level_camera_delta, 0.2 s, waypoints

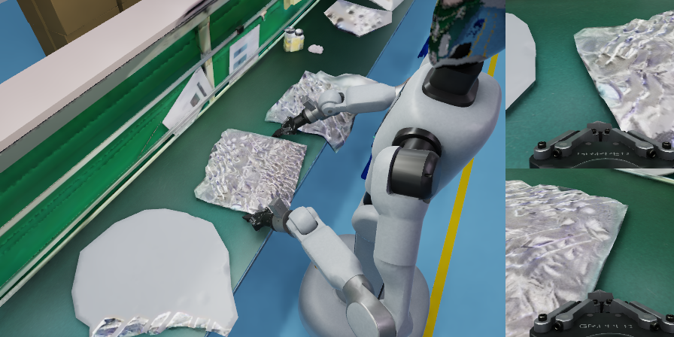R 88 1107 1109, -78 62 -4, -6 -1 100, 0. L -34 1111 692, -64 61 46, 60 2 80, 0. Camera 1119, 0 77 64, 100 0 0

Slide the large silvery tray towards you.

R500499500499495501500 L532497495502497499500
